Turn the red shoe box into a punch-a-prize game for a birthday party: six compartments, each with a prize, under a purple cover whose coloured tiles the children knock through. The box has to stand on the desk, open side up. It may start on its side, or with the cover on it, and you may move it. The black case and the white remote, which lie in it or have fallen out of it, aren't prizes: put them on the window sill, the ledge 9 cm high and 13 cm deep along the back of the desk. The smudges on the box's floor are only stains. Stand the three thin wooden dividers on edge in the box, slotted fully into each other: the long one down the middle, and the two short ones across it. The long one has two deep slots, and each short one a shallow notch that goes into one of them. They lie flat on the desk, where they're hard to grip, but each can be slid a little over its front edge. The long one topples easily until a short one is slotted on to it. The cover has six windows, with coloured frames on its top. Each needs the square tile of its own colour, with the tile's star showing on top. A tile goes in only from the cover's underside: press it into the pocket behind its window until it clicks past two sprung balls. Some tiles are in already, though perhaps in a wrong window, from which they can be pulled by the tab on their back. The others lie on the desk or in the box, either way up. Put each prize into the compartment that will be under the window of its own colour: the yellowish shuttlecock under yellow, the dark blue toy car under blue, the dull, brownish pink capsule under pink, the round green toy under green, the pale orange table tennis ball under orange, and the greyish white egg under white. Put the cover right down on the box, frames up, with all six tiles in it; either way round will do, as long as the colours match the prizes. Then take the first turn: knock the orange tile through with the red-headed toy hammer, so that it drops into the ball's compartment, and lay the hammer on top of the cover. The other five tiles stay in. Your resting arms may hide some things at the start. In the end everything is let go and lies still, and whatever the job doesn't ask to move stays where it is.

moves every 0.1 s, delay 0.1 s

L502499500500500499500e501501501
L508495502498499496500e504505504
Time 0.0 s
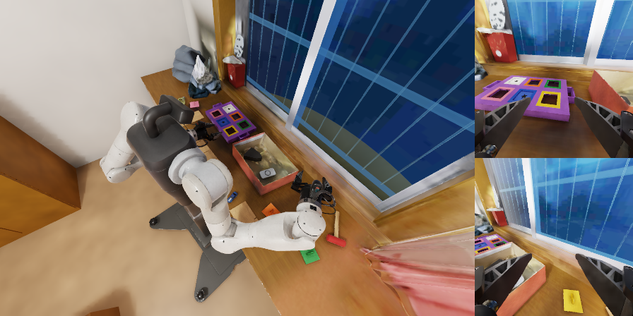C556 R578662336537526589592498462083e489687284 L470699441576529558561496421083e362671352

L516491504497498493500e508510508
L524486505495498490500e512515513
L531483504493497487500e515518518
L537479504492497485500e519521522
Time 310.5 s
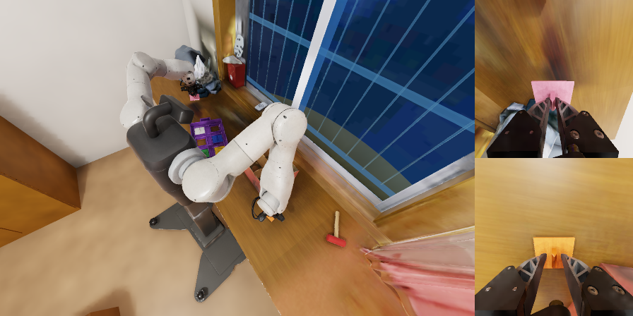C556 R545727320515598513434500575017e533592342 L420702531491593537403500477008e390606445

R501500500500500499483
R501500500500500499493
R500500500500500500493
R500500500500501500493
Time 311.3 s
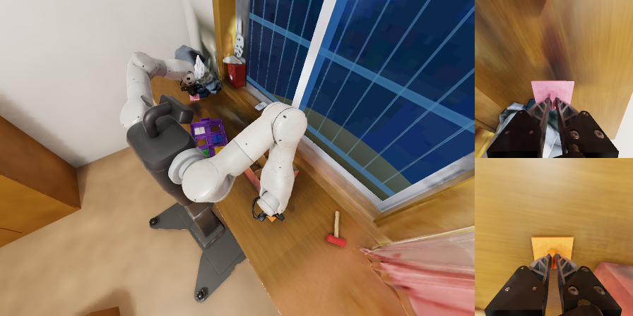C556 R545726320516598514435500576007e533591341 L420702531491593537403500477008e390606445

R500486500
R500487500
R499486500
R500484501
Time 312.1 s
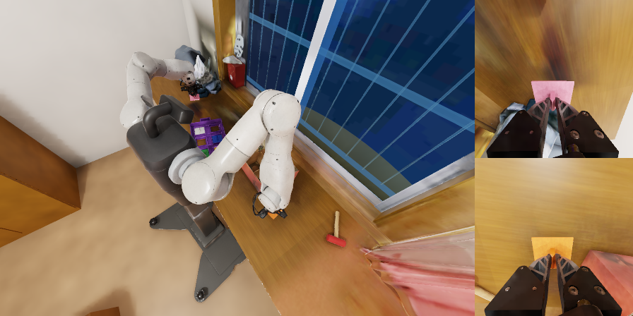C556 R545714320516598514435500576008e525580341 L420702531491593537403500477008e390606445

R500484500
R500490500
R500496500
hold
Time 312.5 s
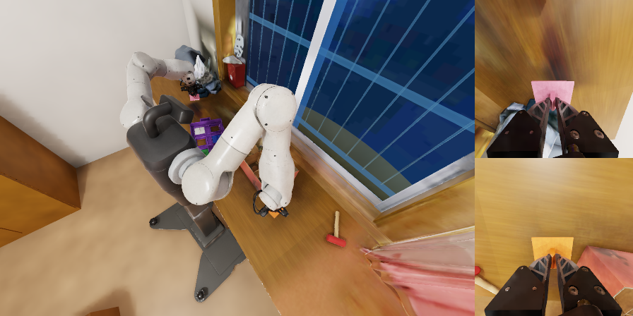C556 R545710320516598514435500576008e522576341 L420702531491593537403500477008e390606445

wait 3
R503499503e498498500
R513496510500500496493e495494498
R528490522500501491493e490487494
R538482534501502488493e485481490
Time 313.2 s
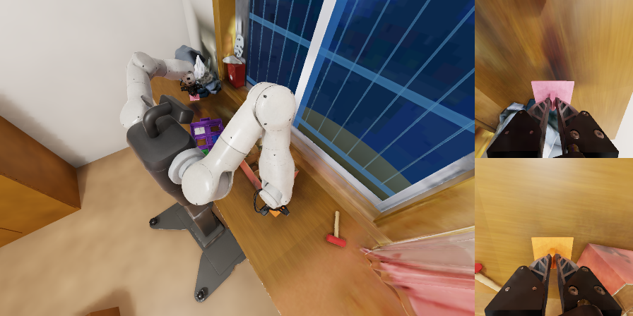C556 R548709322519597512436503576008e520574340 L420702531491593537403500477008e390606445

R546472545502502486493e481476487
R549461553503503484493e476474484
R549448559503503482493e472472481
R544435562503504481493e468472478
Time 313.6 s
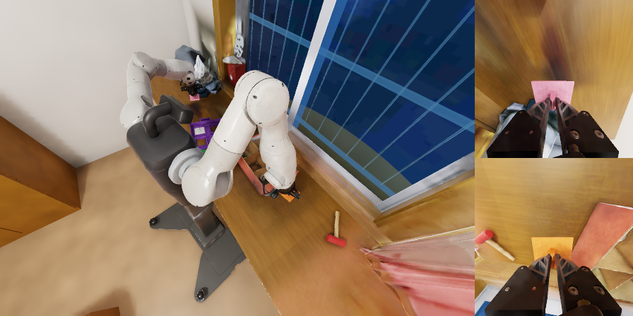C556 R566697338539591511441515580007e512565335 L420702531491593537403500477008e390606445

R536423564504504481493e465473475
R525414561505504482493e463476473
R514409556504503483493e462479473
R503406549504503484493e462483473
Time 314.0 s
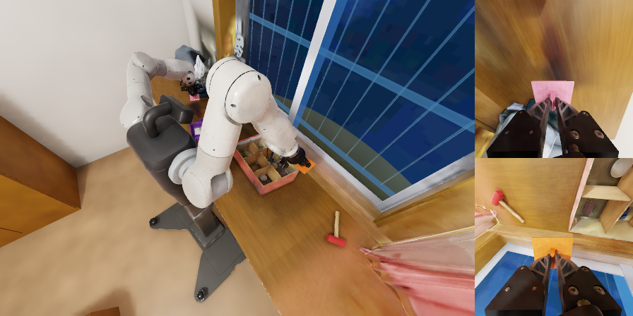C556 R578666360561578510453526584007e499555325 L420702531491593537403500477008e390606445

R493408542504502485493e463487473
R486414533503502487493e466491474
R481424525502501489493e470494477
R481436519502500490493e475496481
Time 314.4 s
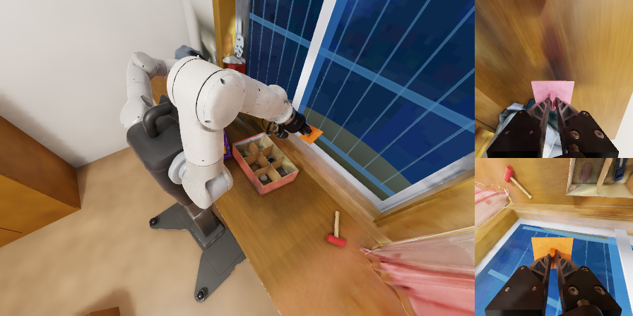C556 R575632374575565508462532587007e485550315 L420702531491593537403500477008e390606445

R483452513502500492493e481498486
R489472508501500496493e488499492
R495488504e495500497
R499496501
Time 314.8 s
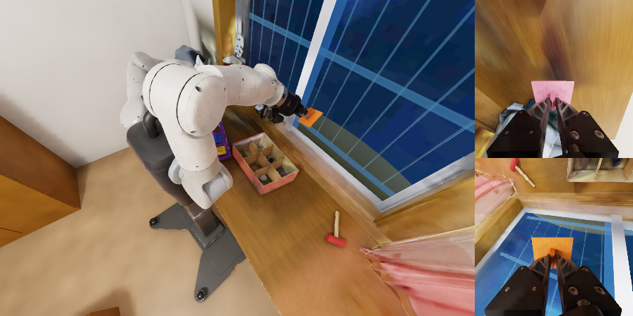C556 R570616378581558509465535587007e478549310 L420702531491593537403500477008e390606445

hold
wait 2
R499501503e501500502
R498506508497498500493e504500507
R496514517493495500493e509501514
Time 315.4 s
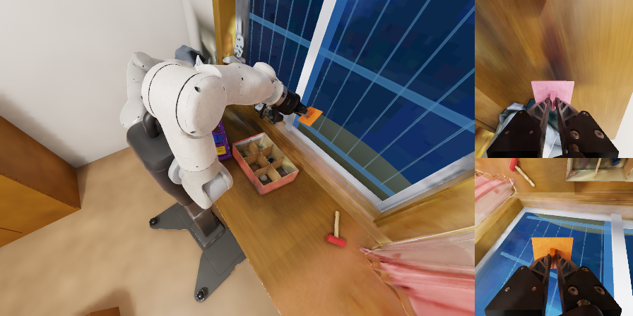C556 R569616379581558509465535587007e478549311 L420702531491593537403500477008e390606445

R492522525490492501493e513503521
R488531533487489502493e517505528
R483538539485487502493e521508534
R477547544484485503493e524512539
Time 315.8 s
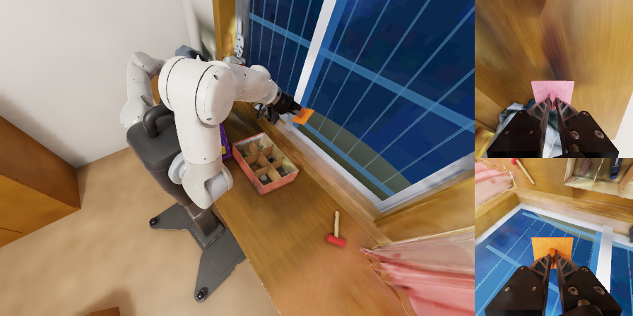C556 R566625389579560510455547576007e484551320 L420702531491593537403500477008e390606445

R470556548483483504493e526517543
R462563550482481505493e527522547
R452569551483480507493e528528548
R443573549484479508493e527535548
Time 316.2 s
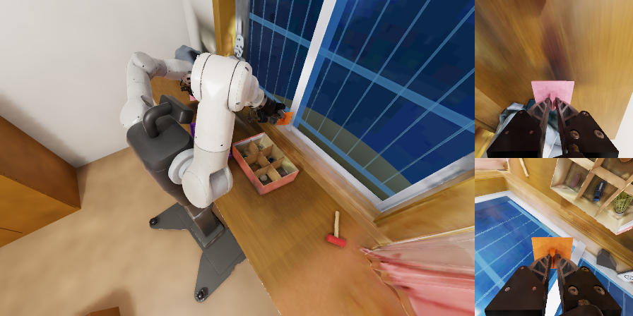C556 R550650411572568514434560545007e495560339 L420702531491593537403500477008e390606445

R433576545486478509493e526541547
R424576541488478511493e523546544
R417574535489479513493e520552542
R412569530491480515493e517556538
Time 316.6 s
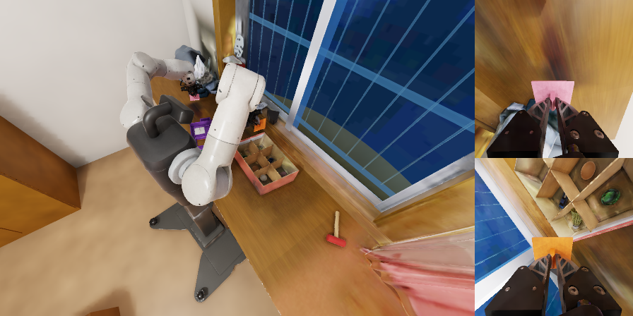C556 R526675426559578520419557515007e503574354 L420702531491593537403500477008e390606445

R408563524493482516493e513559534
R407554518494485516493e508561529
R408546513495487517493e503562524
R413538510497489517493e500560518
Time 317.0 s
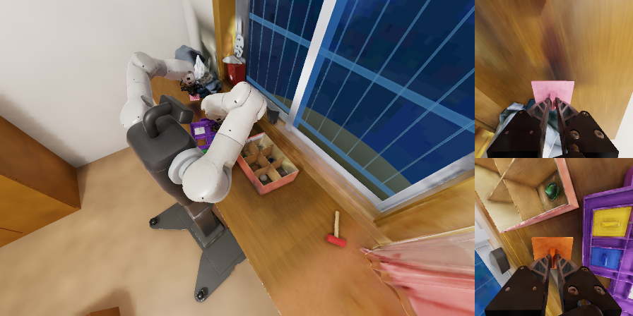C556 R486700436533591524408537486007e507600368 L420702531491593537403500477008e390606445

R420530507497492517493e497558513
R427524504497494517493e494555509
R437519503498497515493e492550506
R446515501498498514493e490544503
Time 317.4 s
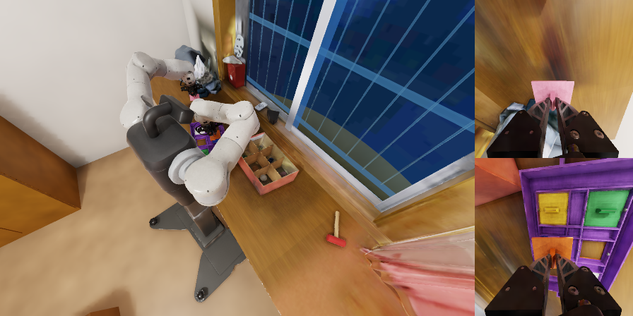C556 R460709439514596524405519477007e506619372 L420702531491593537403500477008e390606445

R454512500498499512493e490539501
R463509499498500510493e490533499
R470507498498501508493e491526499
R480505499498501506493e493518499
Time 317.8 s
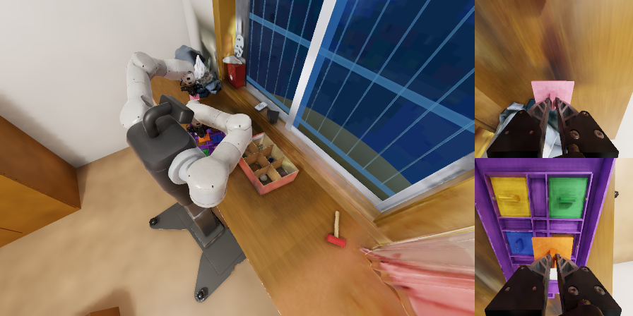C556 R444713439499598521403504475007e502633373 L420702531491593537403500477008e390606445

R488504499499500504493e496511499
R495502500e499505499
R498501500
hold
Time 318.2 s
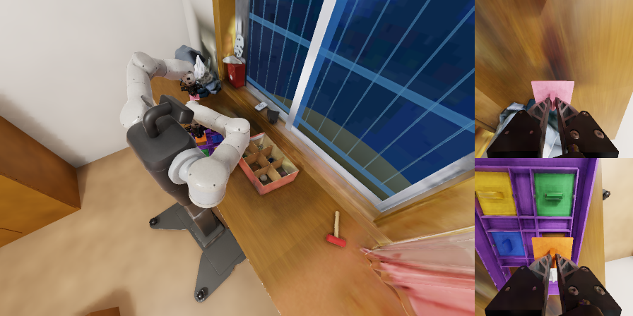C556 R440714439495598520403500476007e500637372 L420702531491593537403500477008e390606445

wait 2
R499505500
R499510501
R499512500
R498511500
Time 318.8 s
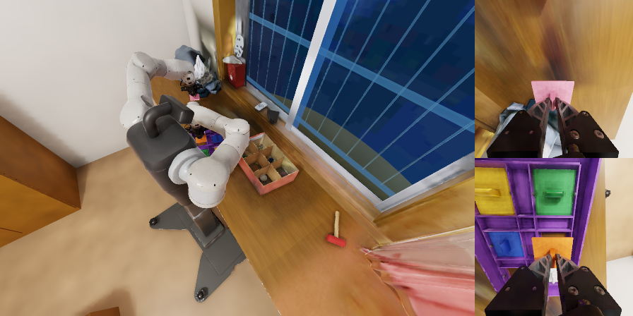C556 R439717440494598521403499476007e500638372 L420702531491593537403500477008e390606445

R498510500e495497502
R499509500e496495503
R501506501
R501505501
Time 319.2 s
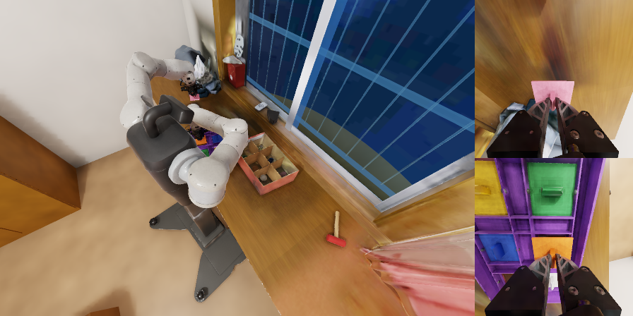C556 R439720440494598520403499476007e498638373 L420702531491593537403500477008e390606445

R500506501
R500506500
R499506499
R499505500
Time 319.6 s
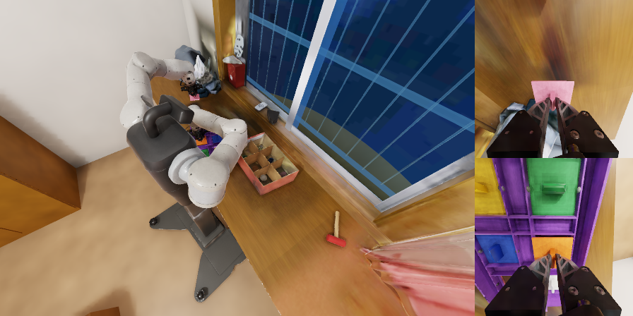C556 R439722440494598520403499476007e498639373 L420702531491593537403500477008e390606445

R499505500
R500504500
R500505499
R501506499
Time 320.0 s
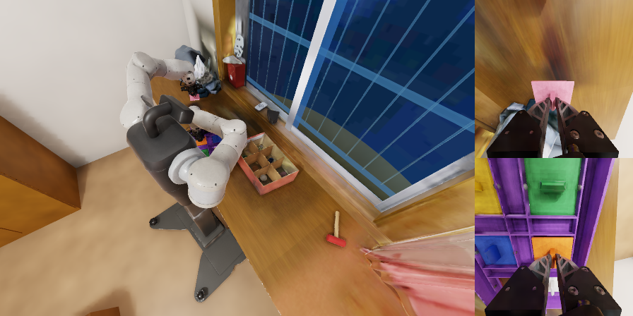C556 R439723440494598521403499476007e497640373 L420702531491593537403500477008e390606445

R501507499e498497501
R500506499e498497501
R501504500
R500504500
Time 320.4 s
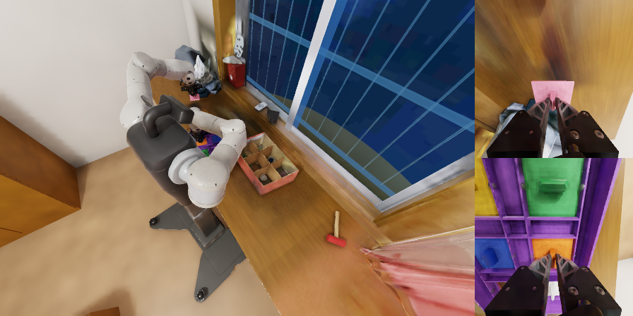C556 R439725440494598520403499476007e497639373 L420702531491593537403500477008e390606445

R500505500
R500504499
R500504499
R500504498
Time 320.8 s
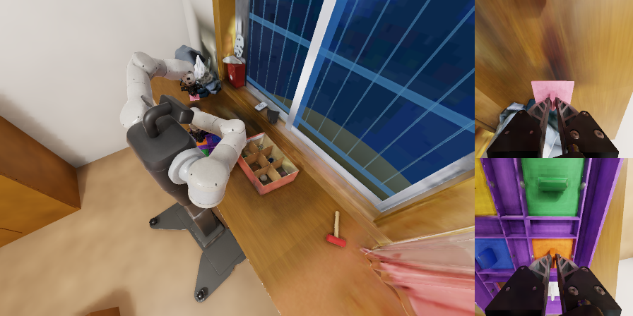C556 R439726440494598521403499475007e496640373 L420702531491593537403500477008e390606445

R501504498
R501504498
R501504498
R501504498
R501504498
R501504498
R501504498
R501504498
R501504498
R501504498
R501502498499500500523
R501500498499500500523
R500493498500501500518
R501487499
R499484500
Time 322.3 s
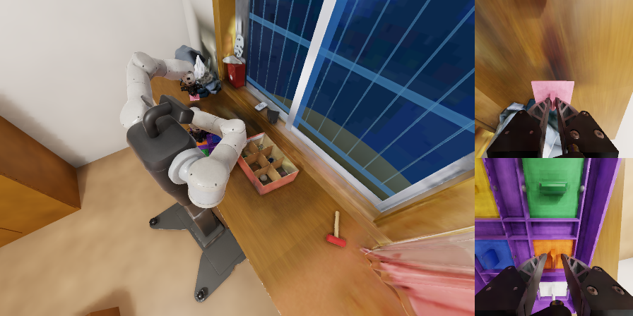C556 R439724440494598520403499476029e497639373 L420702531491593537403500477008e390606445

R500485500
R499485500
R500485500
R500485500
